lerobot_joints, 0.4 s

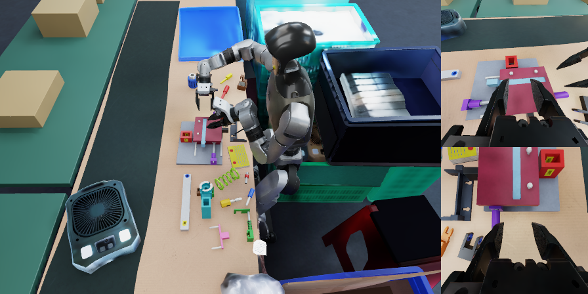R joints -50 -67 51 17 28 4 66, 280 -172 55, 4 57 -82, 100 -7 0, 46. L joints -29 -1 -42 -29 -63 56 86, 265 -45 106, 81 -15 -56, -17 -99 3, 35. Camera 260 737 948, -3 -61 -79, -100 5 0
{"right_j1.pos": -49.6, "right_j2.pos": -67.3, "right_j3.pos": 51.3, "right_j4.pos": 17.3, "right_j5.pos": 28.1, "right_j6.pos": 4.0, "right_j7.pos": 66.3, "right_grip.pos": 56, "left_j1.pos": -29.1, "left_j2.pos": -1.4, "left_j3.pos": -41.6, "left_j4.pos": -28.7, "left_j5.pos": -63.3, "left_j6.pos": 55.8, "left_j7.pos": 86.2, "left_grip.pos": 43}

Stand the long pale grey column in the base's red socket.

{"right_j1.pos": -46.5, "right_j2.pos": -72.5, "right_j3.pos": 50.1, "right_j4.pos": 10.1, "right_j5.pos": 30.6, "right_j6.pos": 5.4, "right_j7.pos": 64.7, "right_grip.pos": 85, "left_j1.pos": -34.0, "left_j2.pos": -0.1, "left_j3.pos": -41.5, "left_j4.pos": -26.8, "left_j5.pos": -64.4, "left_j6.pos": 57.8, "left_j7.pos": 81.8, "left_grip.pos": 43}
